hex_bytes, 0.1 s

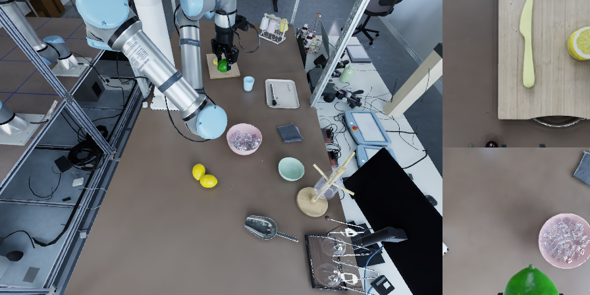R 13 531 820, 0 100 -1, 69 0 -73, 56. L 65 841 1706, 0 100 0, -99 0 -14, 37. Camera 1002, 0 82 58, 100 0 0

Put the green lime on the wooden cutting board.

7FD8018068027FD80ACF7800800800800800800978
